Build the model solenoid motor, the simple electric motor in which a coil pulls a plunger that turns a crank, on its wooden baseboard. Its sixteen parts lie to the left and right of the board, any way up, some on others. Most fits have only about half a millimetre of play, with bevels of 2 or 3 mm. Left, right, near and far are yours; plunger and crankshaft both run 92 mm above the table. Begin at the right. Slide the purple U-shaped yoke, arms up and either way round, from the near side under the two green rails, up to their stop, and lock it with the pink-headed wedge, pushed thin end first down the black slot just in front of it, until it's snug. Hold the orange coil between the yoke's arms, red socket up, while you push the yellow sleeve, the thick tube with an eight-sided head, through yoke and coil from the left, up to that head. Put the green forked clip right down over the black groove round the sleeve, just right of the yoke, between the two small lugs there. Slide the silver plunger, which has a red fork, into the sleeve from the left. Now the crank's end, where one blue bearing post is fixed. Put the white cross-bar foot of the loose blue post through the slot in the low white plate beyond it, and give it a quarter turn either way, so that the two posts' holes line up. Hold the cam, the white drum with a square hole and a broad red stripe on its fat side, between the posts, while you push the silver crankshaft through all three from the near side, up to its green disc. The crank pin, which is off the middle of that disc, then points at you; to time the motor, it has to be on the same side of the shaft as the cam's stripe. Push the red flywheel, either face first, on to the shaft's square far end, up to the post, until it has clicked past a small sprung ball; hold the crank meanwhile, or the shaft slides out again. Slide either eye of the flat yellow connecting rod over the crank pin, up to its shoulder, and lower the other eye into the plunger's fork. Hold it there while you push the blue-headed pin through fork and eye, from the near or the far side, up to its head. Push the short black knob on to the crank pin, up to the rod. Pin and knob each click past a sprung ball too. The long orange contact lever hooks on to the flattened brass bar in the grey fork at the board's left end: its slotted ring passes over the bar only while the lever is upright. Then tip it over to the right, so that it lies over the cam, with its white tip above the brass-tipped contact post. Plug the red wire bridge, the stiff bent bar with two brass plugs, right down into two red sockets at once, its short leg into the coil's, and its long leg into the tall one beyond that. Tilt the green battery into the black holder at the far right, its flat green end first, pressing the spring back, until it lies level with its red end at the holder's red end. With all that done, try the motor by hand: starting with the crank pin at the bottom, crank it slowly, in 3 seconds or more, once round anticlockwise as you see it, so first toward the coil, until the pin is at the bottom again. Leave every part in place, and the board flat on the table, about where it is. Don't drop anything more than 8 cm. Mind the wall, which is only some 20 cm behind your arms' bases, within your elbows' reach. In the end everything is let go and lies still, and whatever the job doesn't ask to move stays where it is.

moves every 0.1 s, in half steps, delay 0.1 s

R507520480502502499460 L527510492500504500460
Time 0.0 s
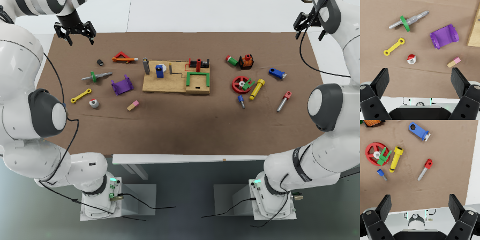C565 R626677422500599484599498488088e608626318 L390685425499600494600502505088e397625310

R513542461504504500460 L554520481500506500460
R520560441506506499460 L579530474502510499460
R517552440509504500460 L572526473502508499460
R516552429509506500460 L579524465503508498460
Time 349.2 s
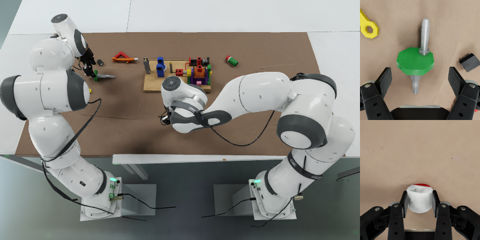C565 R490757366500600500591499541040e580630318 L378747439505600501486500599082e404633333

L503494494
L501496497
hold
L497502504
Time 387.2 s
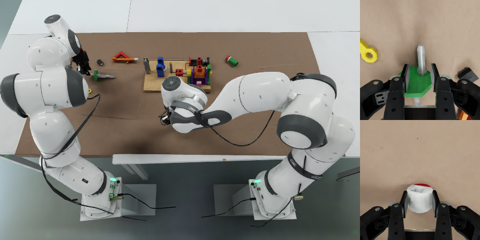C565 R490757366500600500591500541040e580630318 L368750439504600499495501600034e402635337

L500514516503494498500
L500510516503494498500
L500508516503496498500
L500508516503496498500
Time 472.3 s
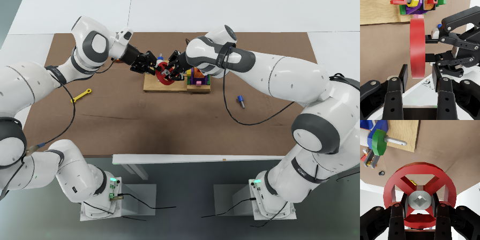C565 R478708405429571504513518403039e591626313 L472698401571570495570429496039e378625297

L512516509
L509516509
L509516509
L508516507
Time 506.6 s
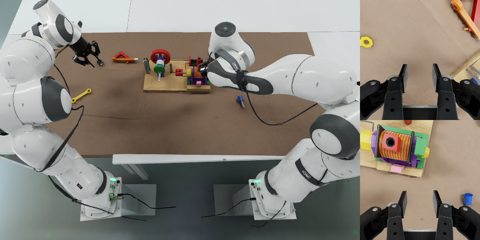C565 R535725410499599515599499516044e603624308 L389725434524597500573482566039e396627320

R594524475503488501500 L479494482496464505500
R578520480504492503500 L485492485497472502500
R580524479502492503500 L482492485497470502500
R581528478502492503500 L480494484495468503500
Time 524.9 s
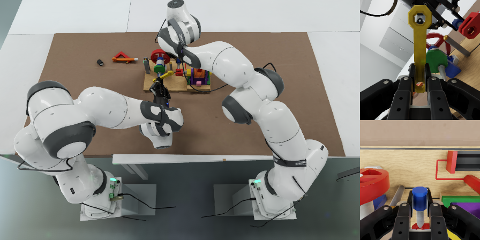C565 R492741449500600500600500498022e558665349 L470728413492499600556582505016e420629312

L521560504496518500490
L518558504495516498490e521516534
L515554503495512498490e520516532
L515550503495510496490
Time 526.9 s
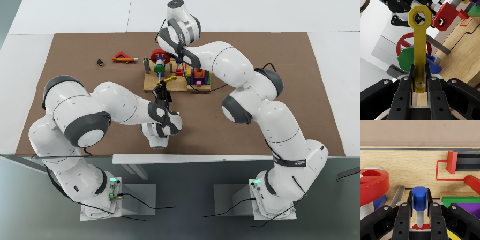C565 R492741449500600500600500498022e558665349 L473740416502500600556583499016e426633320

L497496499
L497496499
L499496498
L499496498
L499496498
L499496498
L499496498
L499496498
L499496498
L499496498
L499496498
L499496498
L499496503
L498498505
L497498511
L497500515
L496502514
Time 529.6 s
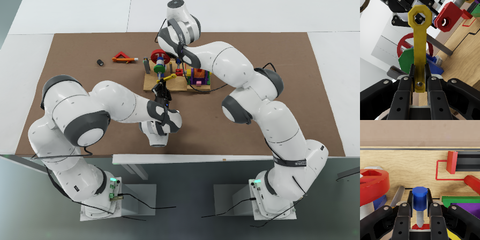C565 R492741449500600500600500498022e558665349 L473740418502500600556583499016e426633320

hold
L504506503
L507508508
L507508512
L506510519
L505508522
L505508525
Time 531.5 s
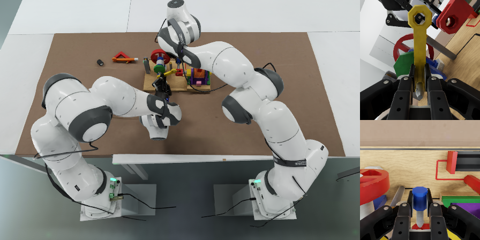C565 R492741449500600500600500498022e558665349 L473740426502502600556583497016e426635323

L507506528
L504502528
L501498527
L501498522
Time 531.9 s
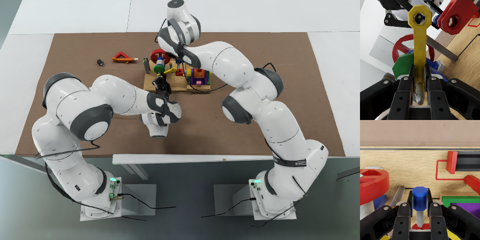C565 R492741449500600500600500498022e558665349 L473740429502502600556583497016e426635324

L501498518
L502498515
L502498512
L502498512
L502498512
L502498512
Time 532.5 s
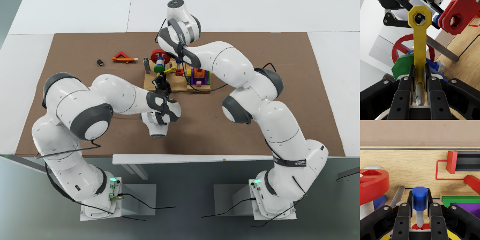C565 R492741449500600500600500498022e558665349 L473740430502502600556583497016e426635324

L501498511
L501498506
L501496502
L501496502
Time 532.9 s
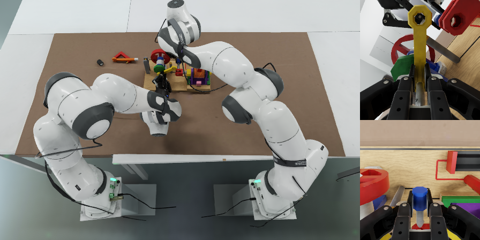C565 R492741449500600500600500498022e558665349 L473740431502501600556583498016e427636325

L501496502
L501496502
L506498499505502504490
L510500497507506508490
L512502498507506512490
L512502498506506515490
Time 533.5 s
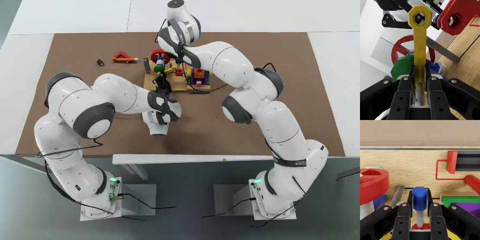C565 R492741449500600500600500498022e558665349 L473740431503500600554584498016e427636325

L512502498503504517490
L512502498503504517490
L512502498502504520490
L512502498502502520490
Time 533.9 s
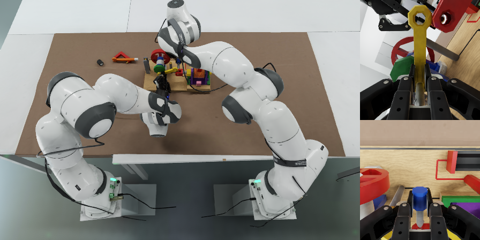C565 R492741449500600500600500498022e558665349 L473741431504499600546589499016e428637326

L512502498501502522490
L512502498501502522490
L512504498502502524490
L512504498500502525490
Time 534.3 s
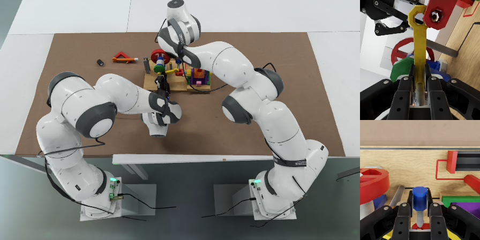C565 R492741449500600500600500498022e558665349 L474742431504499600535593499016e428637326

L512504498500502525490
L512504498500502525490
L512502498501502518490
L512502498500502512490
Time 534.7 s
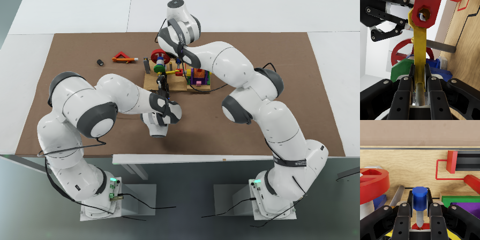C565 R492741449500600500600500498022e558665349 L474742431504499600523597500016e428637327

L511500499
L511500499
L510498497
L510498497
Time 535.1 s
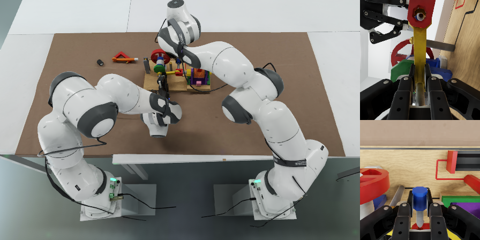C565 R492741449500600500600500498023e558665349 L474742431505499600519598500016e429637327

L510498497
L510498497
L508498498
L503500498
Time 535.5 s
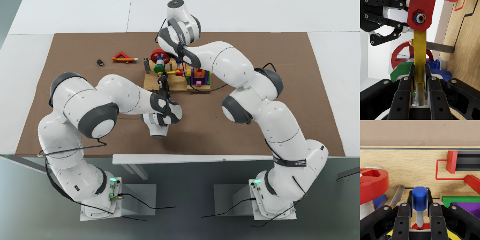C565 R492741449500600500600500498023e558665349 L475742431505500600519598499016e429637326

hold
L493504499
L492504498
L492504498
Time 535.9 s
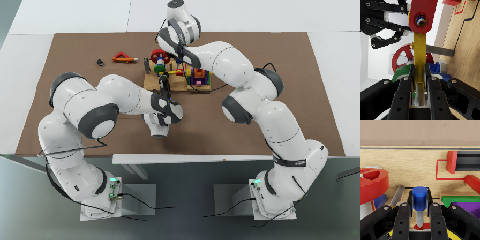C565 R492741449500600500600500498023e558665349 L476742431506499600519598499016e429637326

L492504498
L492504498
L492504498
L492504498
L494504497
L494504497
L496502497
L500500496501502502490
L504498495
L507496496500504504490
L507496496
L507496496
L507496496
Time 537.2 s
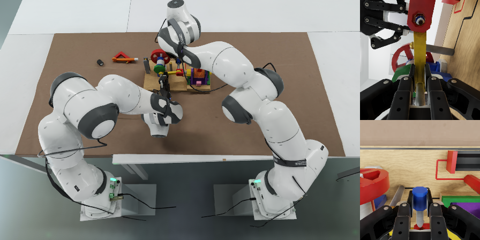C565 R492741449500600500600500498023e558665349 L476742431506500600518598499016e429637326

L507496496
L506496494
L504496495
L504496495
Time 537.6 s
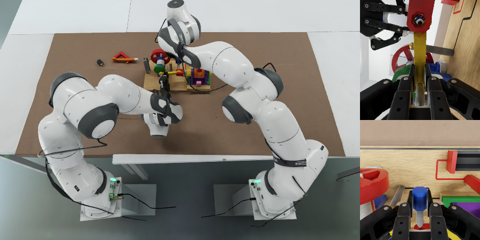C565 R492741449500600500600500498023e558665349 L476742431507499600517599499016e429637326

L504496495
R507500501 L504496495
R512500500 L504496495
R509500500 L503496496
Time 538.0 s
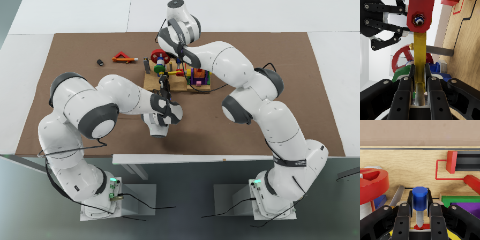C565 R492741449500600500600500498023e558665349 L476742431507499600517599499016e429637326

R506500499 L503496496
R503500498 L503496496
L501498497
hold
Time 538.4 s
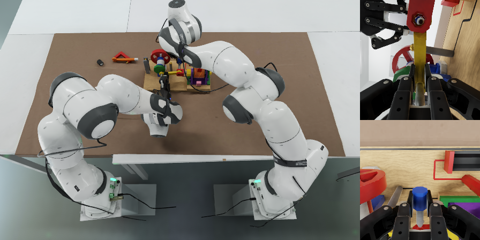C565 R493741449500600500600500497023e558664349 L477742431508500600517599499016e429637326

hold
hold
hold
R501498497
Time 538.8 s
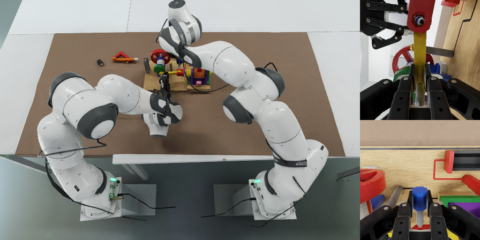C565 R493741449500600500600500497023e559664349 L477742431508500600517599499016e429637326

R501500493
R500500488
R501500486
R500498488
R502498492
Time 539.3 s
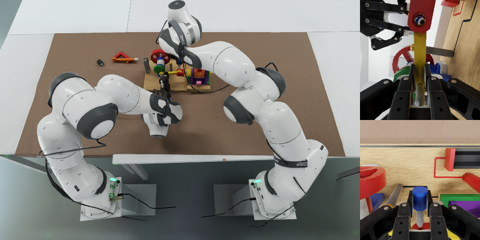C565 R493741447500600500600500498023e559663348 L477742430508500600517599499016e429637326

R503498496
hold
hold
hold
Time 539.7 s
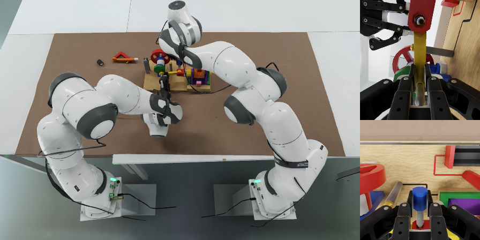C565 R493741446500600500600500498023e559661347 L477742430508500600517599499016e429637326

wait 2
R501500497
R502498492
R503498485
R503498480
R503498480
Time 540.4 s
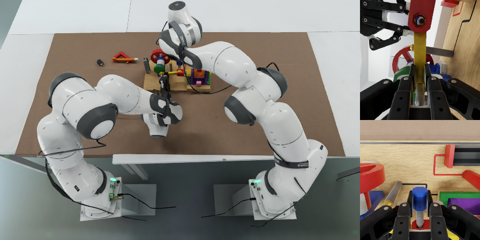C565 R493741446500600501600500498023e559660346 L477742430508500600517599499016e429637326

R503500477
R505502476
R506502478497502499490
R505502476
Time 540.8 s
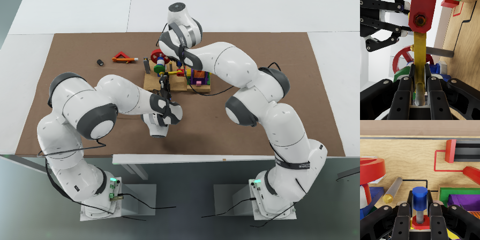C565 R493741444500600501600500498023e559658344 L477742430508500600517599499016e429637326

R504502475
R502502476
R502502471
R502502474
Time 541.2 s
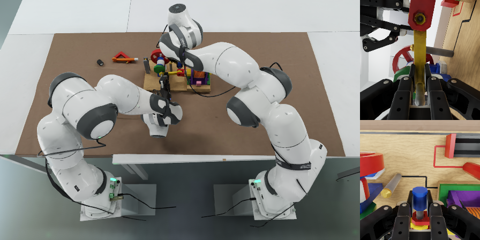C565 R494741441500600500600500499023e560656343 L477742430508500600517599499016e429637326

R502502476
R503502477
R503502477
R502502474496506497490
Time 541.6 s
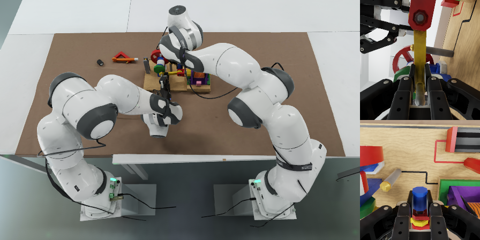C565 R494741439500600500600500500023e560654341 L477742430508500600517599499016e429637326

R501504472495506498490
R498504471495504498490
R497506470492504498490
R495506471492504498490
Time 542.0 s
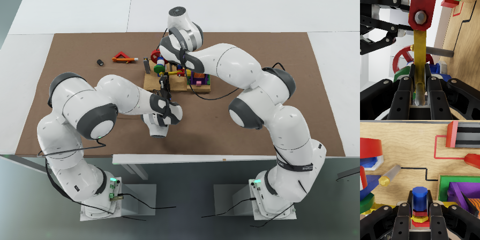C565 R494741437500600500600500500023e561653340 L477742430508500600517599499016e429637326

R496506472492504498490
R496506472492504498490
R496506472492504498490
R496506472492504498490
R496506472492504498490
R496506472492504498490
R496506472492504498490
R496506472492504498490
R499506478492502498490 L494500501
R504504482494502497490 L489500501500498500490
R507504487 L485502502500496500490
R511504491496500497490 L479502503
R511504491 L479502503
R516502496 L479502503
R519502501500500496490 L479502503
R519502501 L479502503
R519502501 L479502503
R519502501 L479502503
R518502499 L479502503
R518502499 L479502503
R518502499 L479502503
R518502499 L479502503
R518502499 L479502503
R513502499 L485502502
R509502500499500498490 L491502500
R502500499 L497502499500500500490
L499500498
R502500499500500500520 L499500498500500500520
R502500499500500500520 L499500498500500500520
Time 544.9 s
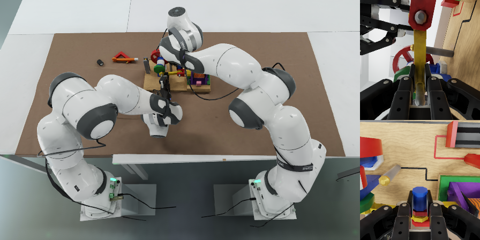C565 R494741437500600500600500500023e561652340 L477742430508500600517599499016e429637326

R502500499500500500520 L499500498500500500520
R500500500500500500511 L501502497500500500511
R497496504 L506504494
R496494505 L510504492
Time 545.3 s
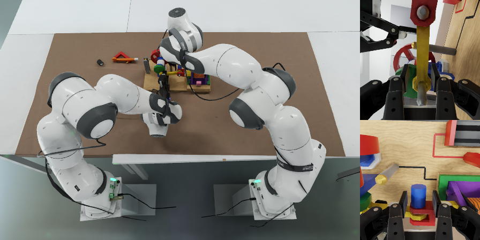C565 R494741436501600500600499500042e561652339 L476741431507499600517599500036e429637326

R496496505 L510504492
R496496505 L510504492
R496498505 L506504494
R496500505 L504504495
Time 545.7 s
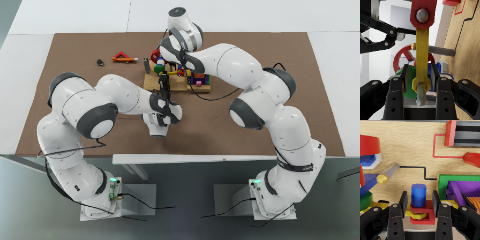C565 R494741436501600500600499500042e561652339 L476741430507499600517599500036e429637326

R496500505 L501504497
R496500505
R497502504 L497504499
R497502504 L496504500
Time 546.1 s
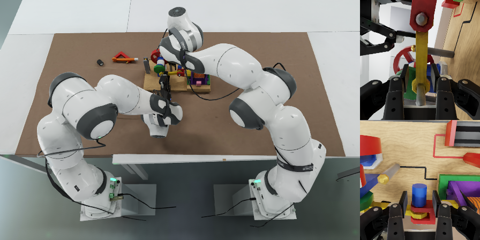C565 R494740437500600500600500500042e561652339 L477741430508499600517599499036e429637326

R499504503
R499504503
R500504504
R500504504
R500504504
R499504503
R499502503
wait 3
